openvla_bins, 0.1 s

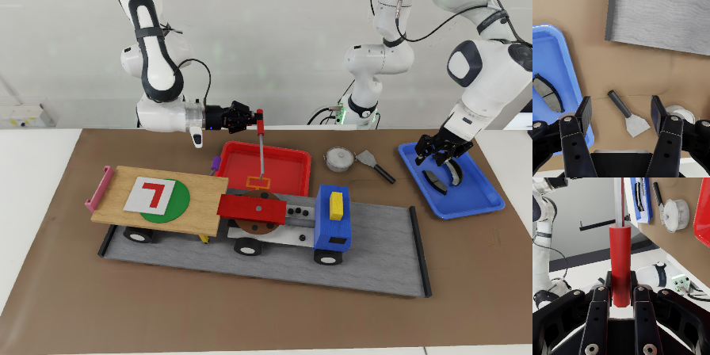R -26 -182 949, 97 -2 23, -20 43 88, 20. L 468 -45 885, -14 58 80, -99 -5 -13, 62. Camera 907, 3 -58 -81

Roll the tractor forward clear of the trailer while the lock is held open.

128 128 128 128 128 128 0 120 130 123 128 129 129 181
